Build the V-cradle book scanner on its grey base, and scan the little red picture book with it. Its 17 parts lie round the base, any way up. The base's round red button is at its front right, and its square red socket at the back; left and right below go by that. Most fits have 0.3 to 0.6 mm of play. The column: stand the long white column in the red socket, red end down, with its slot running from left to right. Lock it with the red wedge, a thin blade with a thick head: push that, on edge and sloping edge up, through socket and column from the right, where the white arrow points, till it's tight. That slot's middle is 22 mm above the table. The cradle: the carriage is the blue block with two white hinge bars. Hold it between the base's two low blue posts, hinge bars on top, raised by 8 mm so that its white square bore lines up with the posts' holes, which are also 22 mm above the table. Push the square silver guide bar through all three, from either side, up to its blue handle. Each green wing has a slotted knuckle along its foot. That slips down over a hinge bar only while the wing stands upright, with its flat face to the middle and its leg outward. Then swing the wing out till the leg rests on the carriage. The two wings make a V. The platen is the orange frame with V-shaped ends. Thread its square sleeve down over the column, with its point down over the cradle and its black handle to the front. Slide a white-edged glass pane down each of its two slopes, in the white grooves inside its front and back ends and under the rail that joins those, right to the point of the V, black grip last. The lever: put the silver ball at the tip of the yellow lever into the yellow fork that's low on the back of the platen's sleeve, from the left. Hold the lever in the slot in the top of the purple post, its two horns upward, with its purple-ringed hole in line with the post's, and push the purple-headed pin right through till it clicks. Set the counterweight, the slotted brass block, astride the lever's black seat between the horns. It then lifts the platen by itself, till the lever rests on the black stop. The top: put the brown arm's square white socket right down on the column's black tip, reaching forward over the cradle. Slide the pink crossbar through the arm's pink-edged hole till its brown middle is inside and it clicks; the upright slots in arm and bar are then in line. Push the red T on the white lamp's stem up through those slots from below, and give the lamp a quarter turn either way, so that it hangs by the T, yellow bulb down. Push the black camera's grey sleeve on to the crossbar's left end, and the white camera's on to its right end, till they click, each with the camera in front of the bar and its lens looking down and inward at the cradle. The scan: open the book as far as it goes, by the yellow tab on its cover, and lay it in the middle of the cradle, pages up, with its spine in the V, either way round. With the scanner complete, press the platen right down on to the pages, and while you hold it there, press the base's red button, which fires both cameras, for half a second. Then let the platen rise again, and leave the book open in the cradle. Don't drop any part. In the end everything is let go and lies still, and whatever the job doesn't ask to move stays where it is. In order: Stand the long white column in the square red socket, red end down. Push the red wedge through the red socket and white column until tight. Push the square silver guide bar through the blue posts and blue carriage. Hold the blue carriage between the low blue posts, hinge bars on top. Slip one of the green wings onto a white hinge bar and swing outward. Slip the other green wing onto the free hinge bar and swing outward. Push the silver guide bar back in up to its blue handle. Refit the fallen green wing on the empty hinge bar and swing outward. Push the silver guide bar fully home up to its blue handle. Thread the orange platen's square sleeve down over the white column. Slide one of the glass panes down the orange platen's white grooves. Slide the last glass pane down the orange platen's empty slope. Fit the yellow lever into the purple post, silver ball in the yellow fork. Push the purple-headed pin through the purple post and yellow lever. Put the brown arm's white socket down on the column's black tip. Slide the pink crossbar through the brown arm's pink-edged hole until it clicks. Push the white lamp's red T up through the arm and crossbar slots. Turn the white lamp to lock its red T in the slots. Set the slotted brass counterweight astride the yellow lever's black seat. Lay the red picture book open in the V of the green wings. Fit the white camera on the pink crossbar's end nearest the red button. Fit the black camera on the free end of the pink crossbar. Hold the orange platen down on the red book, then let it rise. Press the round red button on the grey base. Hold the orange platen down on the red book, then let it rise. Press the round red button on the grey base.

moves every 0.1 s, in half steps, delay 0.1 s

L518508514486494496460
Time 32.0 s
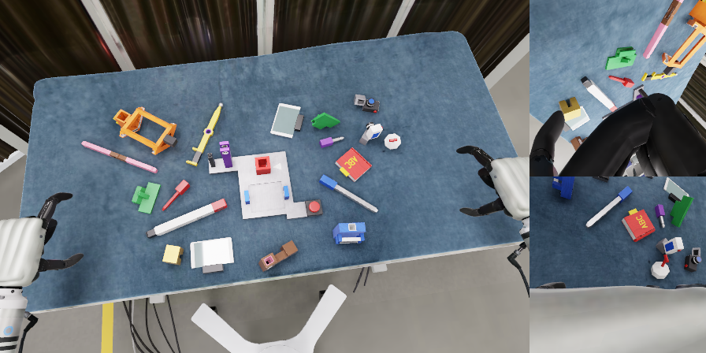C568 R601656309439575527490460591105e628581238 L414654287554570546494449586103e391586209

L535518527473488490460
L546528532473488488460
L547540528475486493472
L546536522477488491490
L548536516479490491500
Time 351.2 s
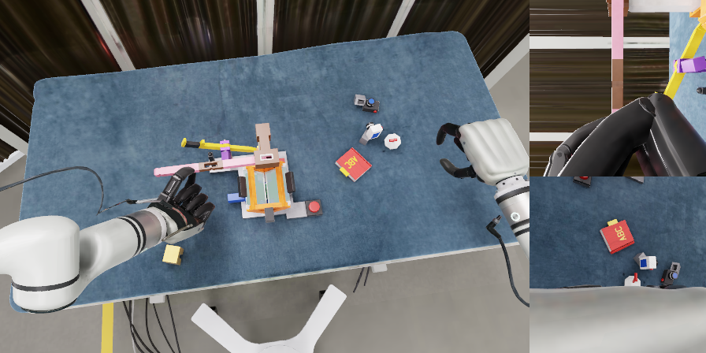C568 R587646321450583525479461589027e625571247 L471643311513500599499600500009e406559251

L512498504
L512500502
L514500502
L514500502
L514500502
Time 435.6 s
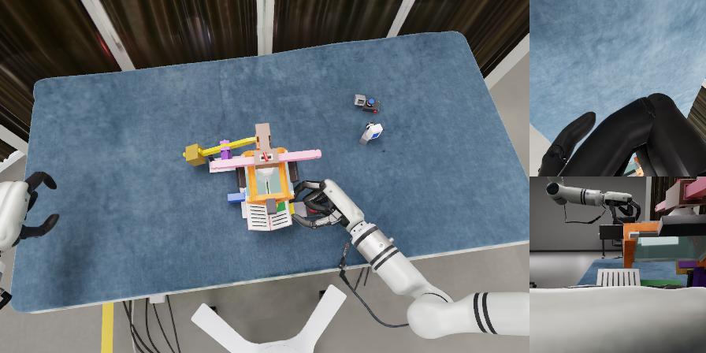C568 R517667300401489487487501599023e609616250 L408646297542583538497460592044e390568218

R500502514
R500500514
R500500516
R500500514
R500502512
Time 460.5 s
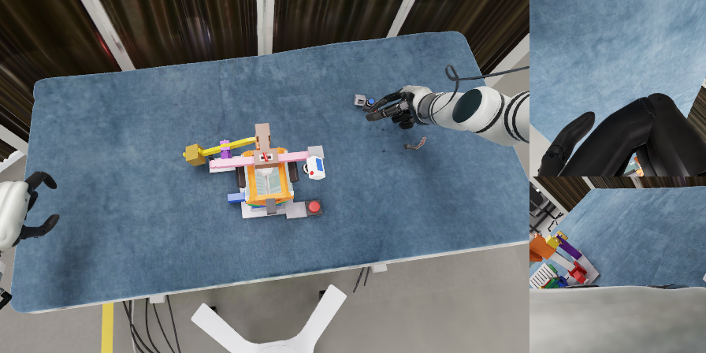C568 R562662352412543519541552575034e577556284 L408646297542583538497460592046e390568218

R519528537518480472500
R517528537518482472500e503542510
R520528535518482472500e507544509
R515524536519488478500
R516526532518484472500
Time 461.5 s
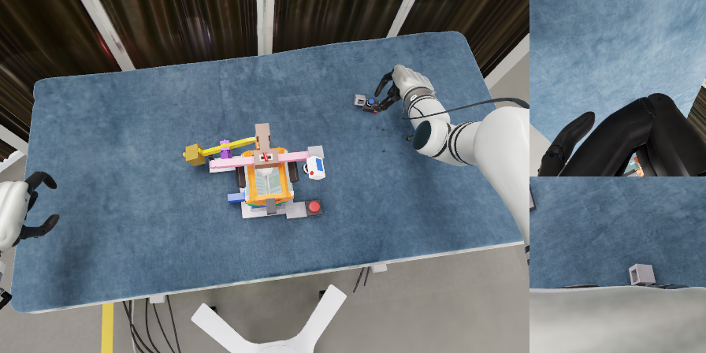C568 R570674368435575513529509595035e573575288 L408646297542583538497460592046e390568218

R505514511510490485500
R505512509507492489500
R505512507508492487500
R503512506510490483500
R501514506510488483500
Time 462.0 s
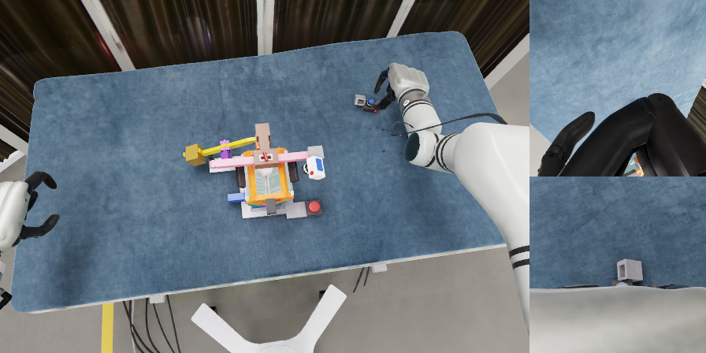C568 R571676371444582514521497598035e571581288 L408646297542583538497460592046e390568218

R501512504507492489500
R502506500505496495500
Re488504500
Re488500500
hold
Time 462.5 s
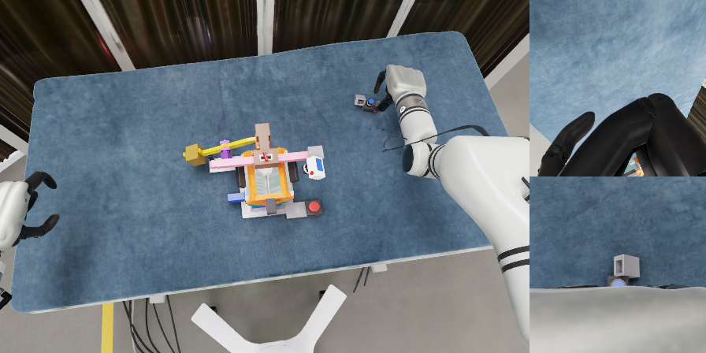C568 R572678372449585516517491598035e569586287 L408646297542583538497460592046e390568218

hold
hold
hold
hold
hold
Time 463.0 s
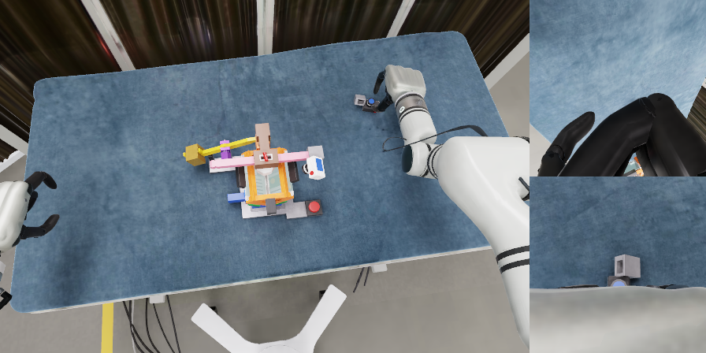C568 R572678372449585516516491598035e569586287 L408646297542583538497460592046e390568218

hold
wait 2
R500514502
R500526502498502502500
R502532500
R502520500
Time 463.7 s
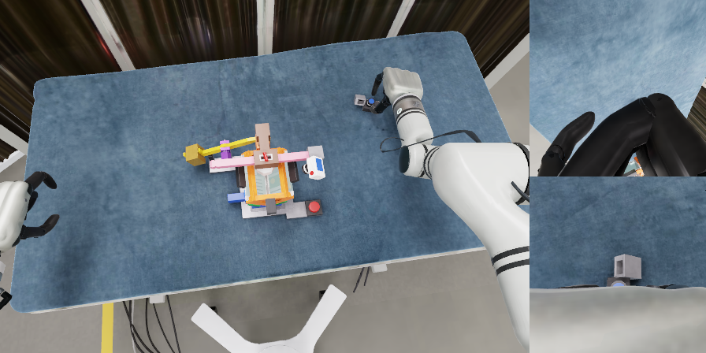C568 R571681372449585515517492598035e568589287 L408646297542583538497460592046e390568218

R502514500e478520495
R502514502e476520495
R498516502
R498514502
R504514499
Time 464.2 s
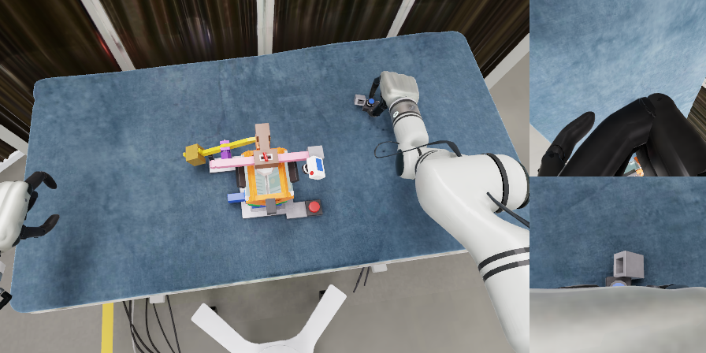C568 R571685373449584515517492598035e565594286 L408646297542583538497460592046e390568218

R502512498
R502508500e482516496
R502504502500498498500e478514495
R498504502501496496500
hold
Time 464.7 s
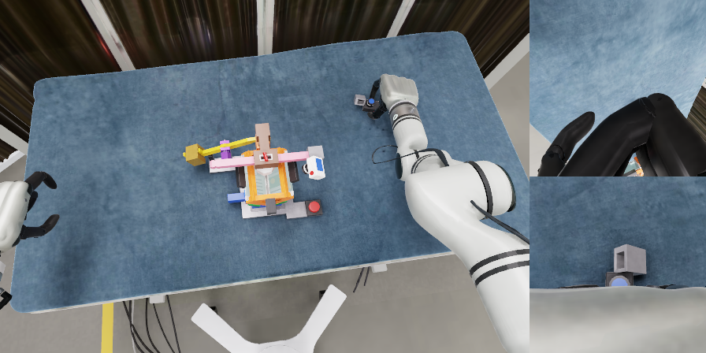C568 R571687373449585515517492598035e563597285 L408646297542583538497460592046e390568218

hold
hold
hold
R502500500500500500461
R502500500500500500461
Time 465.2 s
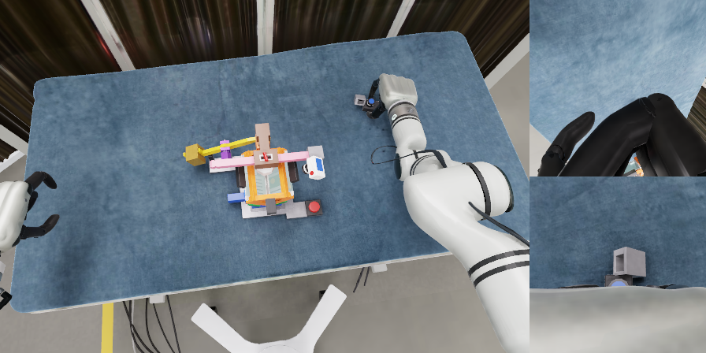C568 R571687373449585515516492598030e563598285 L408646297542583538497460592046e390568218

R502500500500500500481
R500500500500500500481
R500500500500500498481
hold
hold
hold
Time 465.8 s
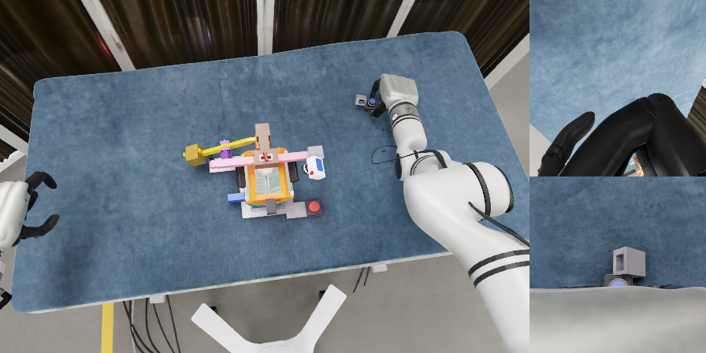C568 R571687373449585516516492598025e563597285 L408646297542583538497460592046e390566218

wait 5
R500480500498502504490 L509484505487498490532
R500460500495504505490 L521466511474496483532
R501448496490512513490 L530456520470496482516
R495450489485518520490 L538460521468496480505
R491450477481520524490 L546464520470498480500
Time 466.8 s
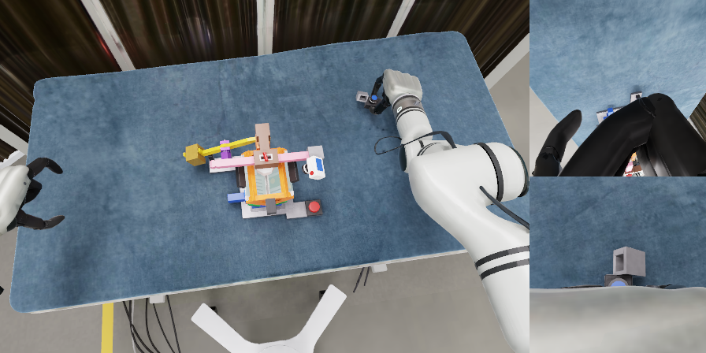C568 R571681371444582513522500597025e562587287 L413640299552582524490479597073e394551222

R487444472481520526490 L550466519472500480500
R484440468483520526490 L557468513471502478500
R483438463483520526490 L559468512471504478500
R489460478490512517490 L533482508483504490500
R488458480490512517490 L534484504485504492500
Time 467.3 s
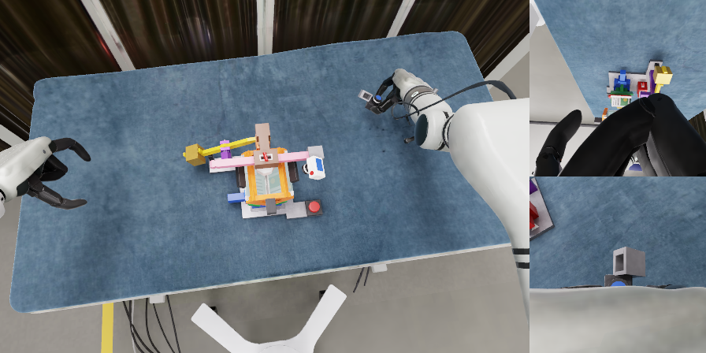C568 R567669362430570511536522591025e563565287 L427632303568573503488506599073e404534224

R480452465485516524490 L550480500476502483500
R485458478492512517490e522450487 L540480505483504488500
R485458478492512517490 L536486501481506491500
R476450467484516526490 L551484497474506486500
R483460478489510519490 L540486499483506492500
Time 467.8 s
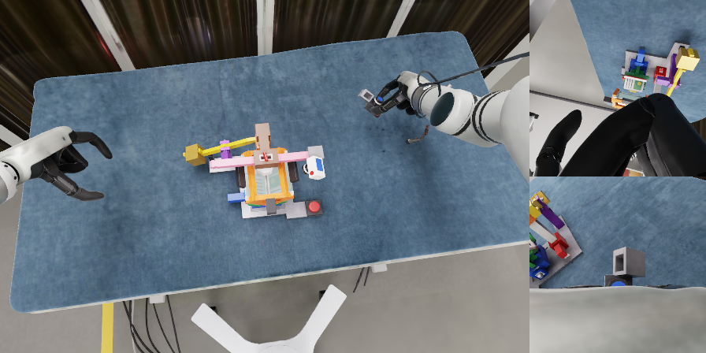C568 R563660354420559511541539583025e567553284 L438628303576563489492526596073e405532224

R485458478491510519490 L539488493479504491500
R476452465485514524490 L550484490469502490500
R481462477490510517490 L545482498479502491500
R481462477490508517490 L541488491478502495500
R474454464484512526490 L548486488468500496500
